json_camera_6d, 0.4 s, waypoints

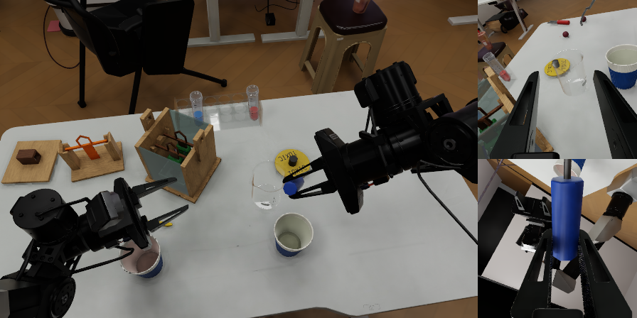R 83 41 479, -78 36 51, 39 92 -6, 20. L -105 61 532, 89 -38 25, 44 86 -25, 45. Camera 688, 0 -55 -84
{"right": {"position": [0.083, 0.041, 0.479], "rotation": [0.488, -0.153, 0.860, 0.390, 0.919, -0.058], "gripper": 0.020}, "left": {"position": [-0.105, 0.061, 0.532], "rotation": [0.124, -0.333, -0.935, 0.438, 0.864, -0.250], "gripper": 0.045}}

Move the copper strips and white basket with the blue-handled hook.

{"right": {"position": [-0.022, 0.037, 0.489], "rotation": [0.226, 0.108, 0.968, 0.373, 0.909, -0.188], "gripper": 0.000}, "left": {"position": [-0.105, 0.061, 0.532], "rotation": [0.125, -0.334, -0.934, 0.440, 0.863, -0.250], "gripper": 0.044}}
